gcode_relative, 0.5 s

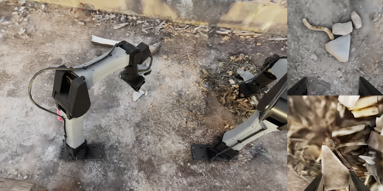R 271 -496 62, 0 -1 -100, 28 -96 1, 29. L 309 67 103, 1 1 -100, -71 -71 -2, 56. Camera -70 0 733, 46 2 -89, 1 -100 -2

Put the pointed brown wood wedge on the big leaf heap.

T1 G91 G1 X-0.2 Y-0.5 Z-0.6 A0.0 B0.0 C0.0 S21.5
T2 G91 G1 X-0.2 Y-0.1 Z-0.4 A0.0 B0.0 C0.0 S56.4
